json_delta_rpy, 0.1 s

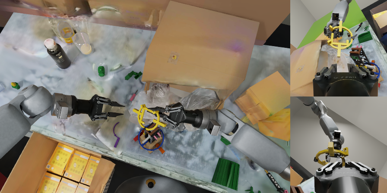R 382 10 376, 12 96 26, 76 -26 59, 8. L 400 115 337, 3 -87 -49, -83 26 -50, 30. Camera 151 36 1158, 34 -1 -94, -4 -100 0

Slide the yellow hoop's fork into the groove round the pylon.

{"right": {"grip": 0.00}, "left": {"position": {"x": 0.2, "y": -0.3, "z": 1.4}, "rotation": {"roll": -0.2, "pitch": -0.1, "yaw": -0.7}}}
